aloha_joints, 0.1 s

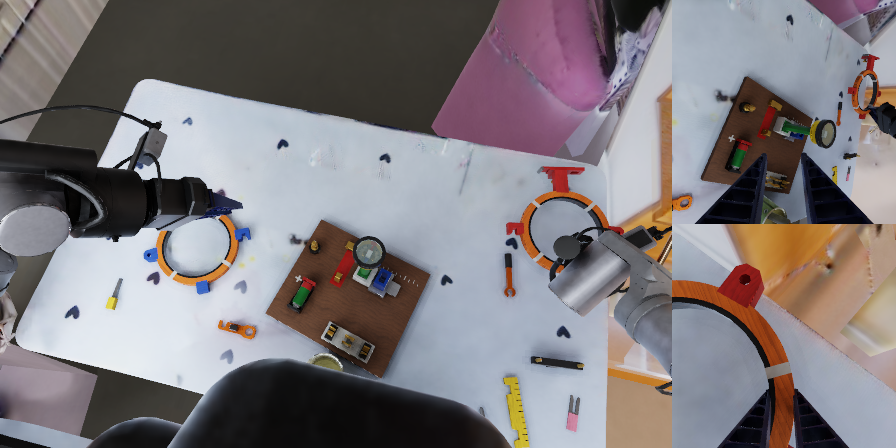R joints -65 -59 89 -68 -46 47 16, 499 -457 63, 43 -43 -79, -75 -65 -5, 18. L joints -6 57 13 -125 84 73 43, 374 212 284, 46 -55 -69, 16 -72 68, 29. Camera 140 -12 915, 36 8 -93, 23 -97 0
[-0.105, 0.990, 0.223, -2.174, 1.463, 1.277, 0.745, 0.28, -1.140, -1.031, 1.552, -1.182, -0.807, 0.818, 0.272, 0.17]

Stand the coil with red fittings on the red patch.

[-0.114, 0.994, 0.214, -2.195, 1.441, 1.274, 0.737, 0.27, -1.173, -1.026, 1.581, -1.210, -0.702, 0.804, 0.234, 0.00]
